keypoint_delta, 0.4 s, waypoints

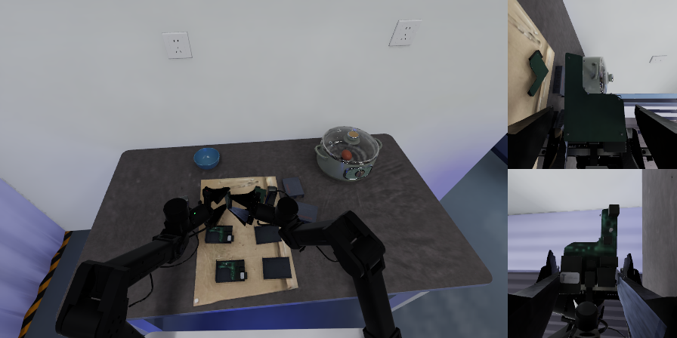R -80 663 445, -95 -15 26, -17 98 -5, 60. L -100 661 462, 69 16 70, 16 -98 6, 86. Camera 837, -1 74 67, 100 1 0

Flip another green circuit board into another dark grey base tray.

R513502494492546499509467506 L476493476500502498501494501
